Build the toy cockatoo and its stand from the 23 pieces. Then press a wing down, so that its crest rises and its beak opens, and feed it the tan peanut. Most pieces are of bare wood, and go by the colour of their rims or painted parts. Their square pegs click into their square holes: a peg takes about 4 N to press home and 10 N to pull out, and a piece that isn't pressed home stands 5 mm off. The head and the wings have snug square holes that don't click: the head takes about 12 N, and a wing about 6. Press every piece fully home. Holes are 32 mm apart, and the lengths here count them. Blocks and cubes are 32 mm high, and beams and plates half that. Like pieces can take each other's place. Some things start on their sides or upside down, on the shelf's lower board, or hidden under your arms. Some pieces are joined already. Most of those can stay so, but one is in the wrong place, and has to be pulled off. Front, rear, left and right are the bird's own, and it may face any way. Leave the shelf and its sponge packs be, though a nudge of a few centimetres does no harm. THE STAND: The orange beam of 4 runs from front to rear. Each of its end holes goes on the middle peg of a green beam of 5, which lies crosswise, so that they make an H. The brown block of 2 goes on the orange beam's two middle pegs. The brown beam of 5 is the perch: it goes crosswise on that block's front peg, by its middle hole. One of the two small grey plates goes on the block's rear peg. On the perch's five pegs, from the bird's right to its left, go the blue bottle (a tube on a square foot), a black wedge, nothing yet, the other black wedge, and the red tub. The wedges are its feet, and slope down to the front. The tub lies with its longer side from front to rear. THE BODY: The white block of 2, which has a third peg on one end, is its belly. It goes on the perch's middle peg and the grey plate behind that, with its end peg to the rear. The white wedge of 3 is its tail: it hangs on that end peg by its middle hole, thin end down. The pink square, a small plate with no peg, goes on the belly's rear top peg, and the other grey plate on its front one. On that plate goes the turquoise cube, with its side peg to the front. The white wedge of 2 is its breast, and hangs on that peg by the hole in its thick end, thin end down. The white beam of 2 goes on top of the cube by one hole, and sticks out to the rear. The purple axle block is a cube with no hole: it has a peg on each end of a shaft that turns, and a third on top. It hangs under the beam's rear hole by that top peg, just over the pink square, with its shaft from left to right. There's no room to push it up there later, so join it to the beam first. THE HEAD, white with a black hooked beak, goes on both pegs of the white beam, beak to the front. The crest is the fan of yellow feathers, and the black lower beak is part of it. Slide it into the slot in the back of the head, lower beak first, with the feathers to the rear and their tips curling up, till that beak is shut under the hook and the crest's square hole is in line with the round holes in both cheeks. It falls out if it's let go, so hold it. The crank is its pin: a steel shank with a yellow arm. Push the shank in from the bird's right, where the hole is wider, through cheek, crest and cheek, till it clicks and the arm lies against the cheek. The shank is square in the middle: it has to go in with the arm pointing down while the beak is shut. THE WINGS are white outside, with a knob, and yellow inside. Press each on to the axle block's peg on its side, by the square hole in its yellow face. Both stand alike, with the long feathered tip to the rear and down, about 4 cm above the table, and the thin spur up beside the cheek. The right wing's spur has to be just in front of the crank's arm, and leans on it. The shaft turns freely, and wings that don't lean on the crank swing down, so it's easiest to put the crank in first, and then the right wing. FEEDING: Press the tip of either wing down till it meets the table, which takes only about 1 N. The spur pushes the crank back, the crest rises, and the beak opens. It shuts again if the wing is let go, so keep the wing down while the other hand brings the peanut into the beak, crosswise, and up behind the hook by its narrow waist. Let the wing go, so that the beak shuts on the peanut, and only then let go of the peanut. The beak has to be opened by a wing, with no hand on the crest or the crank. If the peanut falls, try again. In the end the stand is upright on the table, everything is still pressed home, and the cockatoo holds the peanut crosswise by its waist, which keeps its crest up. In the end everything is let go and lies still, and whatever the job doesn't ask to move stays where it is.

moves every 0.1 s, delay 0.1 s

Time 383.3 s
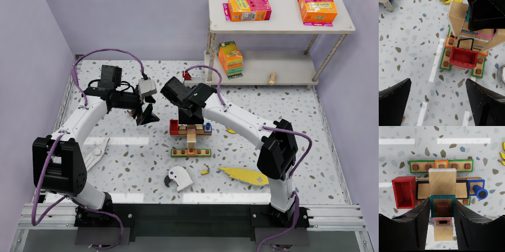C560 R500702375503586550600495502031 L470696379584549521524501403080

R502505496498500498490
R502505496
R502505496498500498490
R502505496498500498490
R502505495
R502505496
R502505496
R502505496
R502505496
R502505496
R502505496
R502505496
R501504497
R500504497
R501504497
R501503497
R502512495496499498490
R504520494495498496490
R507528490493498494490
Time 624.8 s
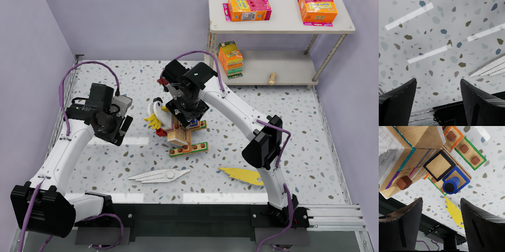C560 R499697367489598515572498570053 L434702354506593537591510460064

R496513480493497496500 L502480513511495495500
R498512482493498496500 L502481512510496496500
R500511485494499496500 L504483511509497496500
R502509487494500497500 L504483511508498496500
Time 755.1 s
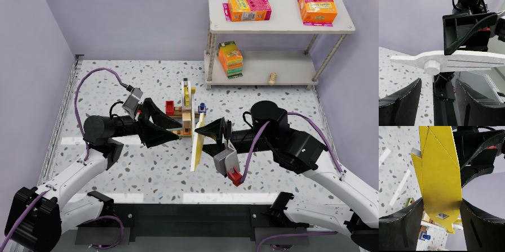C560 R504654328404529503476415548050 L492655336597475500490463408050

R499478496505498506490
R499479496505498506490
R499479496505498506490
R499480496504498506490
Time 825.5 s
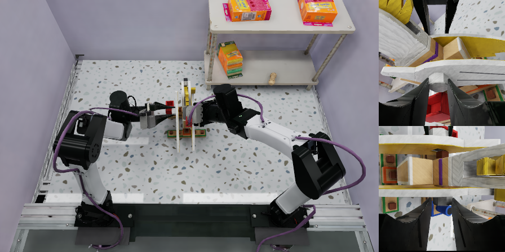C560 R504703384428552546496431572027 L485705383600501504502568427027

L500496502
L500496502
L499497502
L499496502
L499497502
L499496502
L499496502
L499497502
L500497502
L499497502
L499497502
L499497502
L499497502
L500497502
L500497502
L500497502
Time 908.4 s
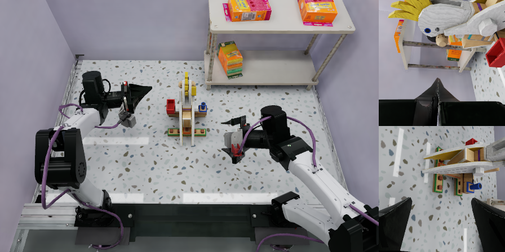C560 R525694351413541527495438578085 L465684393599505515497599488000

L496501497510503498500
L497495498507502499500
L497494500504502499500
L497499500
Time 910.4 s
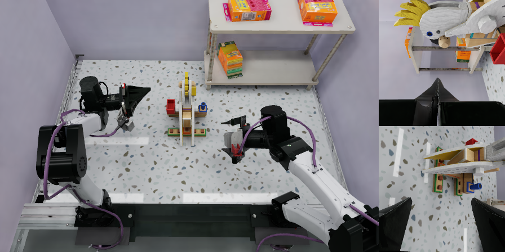C560 R525694351413541527495438578085 L464684392599501513499600500000

L499502500
L499502500
L499502500
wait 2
L500502500499501500540
L500502500499501500540
L500501500499501500540
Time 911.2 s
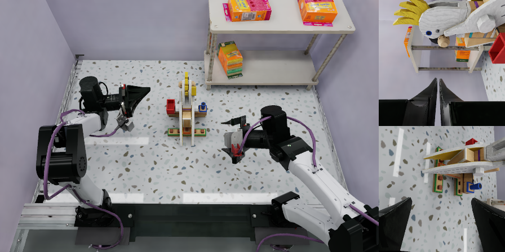C560 R525694351413541527495438578085 L464684392599502513499600500021

L500500501500501500540
L501499501501501500540
L501498501501501499532
L501497501501500499510
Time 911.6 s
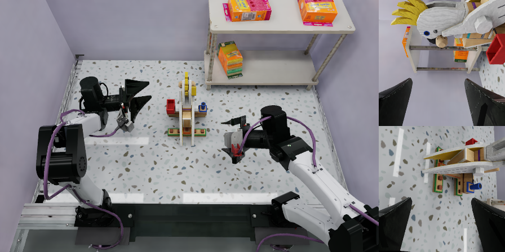C560 R525694351413541527495438578085 L464685392599502513498600499079

L501497501501501499505
L501498500
L501497500
L501498500
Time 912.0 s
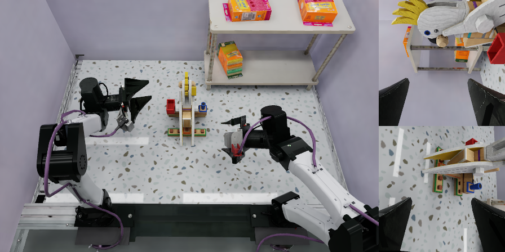C560 R525694351413541527495438578085 L464685392599501513499600499086

hold
hold
hold
hold
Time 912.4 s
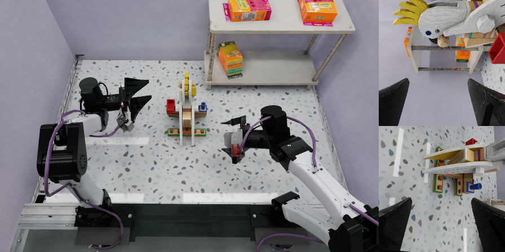C560 R525694351413541527495438578085 L464685392599501513499600500086

hold
hold
hold
hold
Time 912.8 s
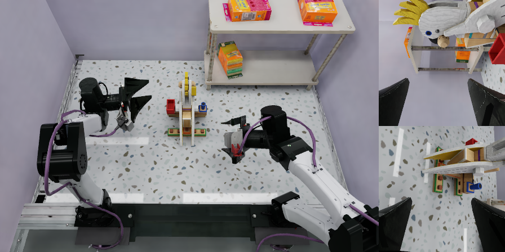C560 R525694351413541527495438578085 L464685392599501512499600500086

hold
hold
hold
hold
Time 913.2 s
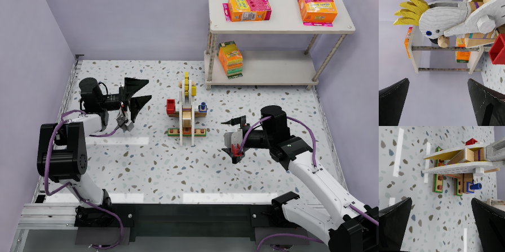C560 R525694351413541527495438578085 L464684392599501512499600500086

hold
hold
hold
hold
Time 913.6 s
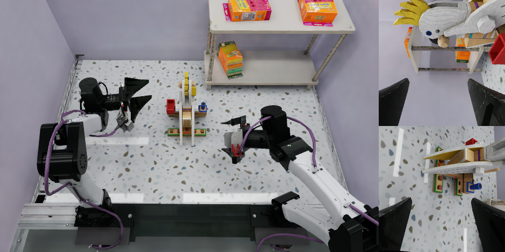C560 R525694351413541527495438578085 L464684392599501512499600500086

done
